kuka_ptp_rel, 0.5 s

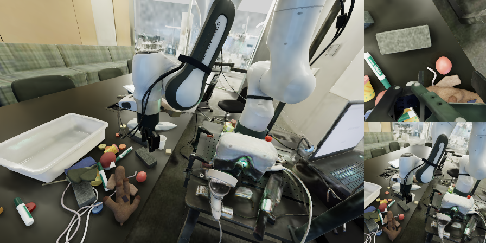R joints 23 11 4 -148 -5 160 -23, 392 200 182, 0 0 -100, -80 60 0, 64. Camera 193 562 563, 17 -84 -52, -95 -28 15

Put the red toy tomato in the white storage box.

PTP_REL {A1 4.45, A2 11.75, A3 -1.99, A4 5.53, A5 -2.55, A6 6.28, A7 5.36}
GRIP(64.4)
